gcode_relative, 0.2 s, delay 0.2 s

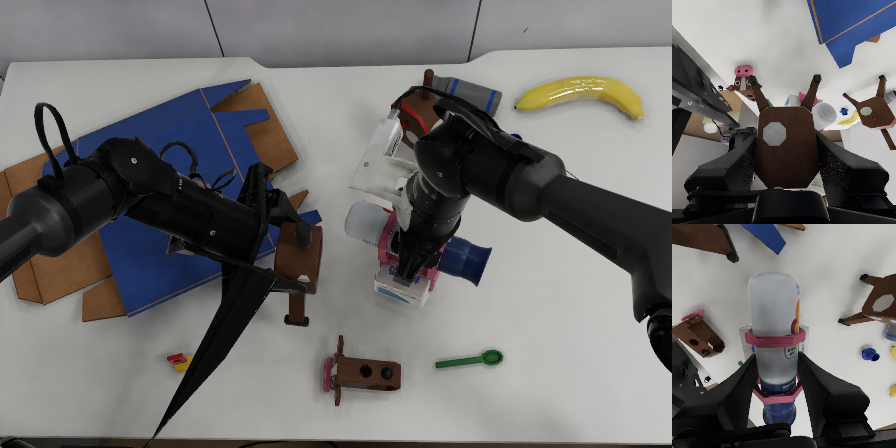R 279 -78 131, 2 10 -100, 91 -41 -2, 48. L 236 62 181, -7 -65 -75, 99 -12 0, 62. Camera -11 -21 851, 40 5 -92, 1 -100 -5

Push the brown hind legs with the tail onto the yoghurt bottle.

T1 G91 G1 X3.3 Y-13.6 Z1.0 A0.3 B0.0 C2.1 S4.9
T2 G91 G1 X21.9 Y-9.4 Z-7.3 A1.3 B0.0 C-2.1 S20.9
